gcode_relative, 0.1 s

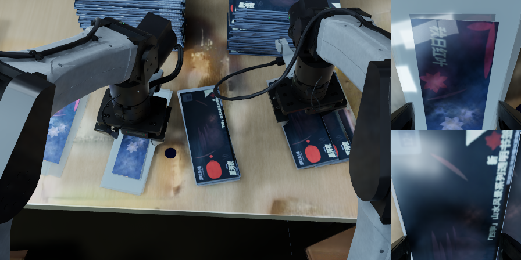R 400 -225 23, 2 -14 -99, 23 -96 14, 74. L 342 75 20, -2 1 -100, -14 -99 0, 68. Camera -1 -7 714, 46 -3 -89, 3 -100 5

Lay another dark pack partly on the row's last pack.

T1 G91 G1 X0.0 Y0.0 Z0.0 A0.0 B0.0 C0.0 S88.7
T2 G91 G1 X0.1 Y-0.1 Z-0.3 A0.0 B0.0 C0.0 S41.4
